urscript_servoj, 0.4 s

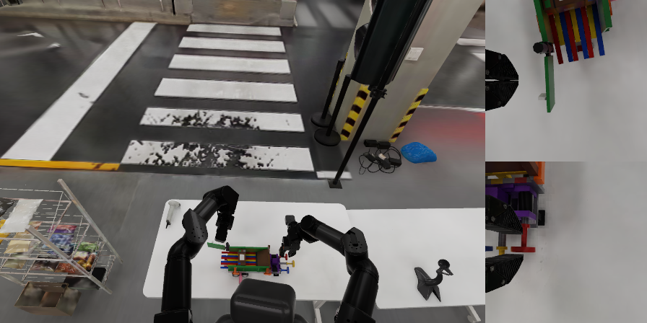R joints -80 -35 108 -68 -145 46 -45, 460 -214 89, -1 2 -100, -2 -100 -2, 25. L joints -91 7 -114 -35 -30 -68 -50, 534 137 190, 3 17 -98, 21 96 18, 0. Camera -95 78 1398, 69 -4 -72, -2 -100 3
servoj([-1.4025, -0.6195, 1.8858, -1.1903, -2.5245, 0.8008, -0.7912]) # right
rq_move(191) # right
servoj([-1.5895, 0.1256, -1.9876, -0.6053, -0.5266, -1.1951, -0.8685]) # left
rq_move(255) # left

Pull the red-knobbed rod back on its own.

servoj([-1.3748, -0.5922, 1.9009, -1.1231, -2.4747, 0.7981, -0.7354]) # right
rq_move(195) # right
servoj([-1.5906, 0.1253, -1.9878, -0.6062, -0.5261, -1.1943, -0.8702]) # left
